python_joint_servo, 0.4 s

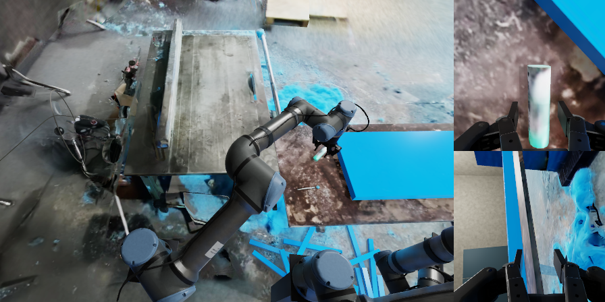R joints -164 -155 -123 81 136 77, 205 -800 679, 87 -44 -20, -18 9 -98, 40. L joints -132 -159 -27 -84 90 -5, 573 -386 695, 0 0 -100, -61 -79 0, 50. Camera -179 24 1732, 56 4 -83, 10 -99 2
right.servo_j([-2.864, -2.704, -2.142, 1.409, 2.368, 1.343])
right.gripper.move(0.040)
left.servo_j([-2.298, -2.769, -0.476, -1.467, 1.578, -0.085])
left.gripper.move(0.050)

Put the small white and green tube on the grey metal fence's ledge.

left.servo_j([-2.298, -2.776, -0.484, -1.452, 1.578, -0.085])
left.gripper.move(0.009)
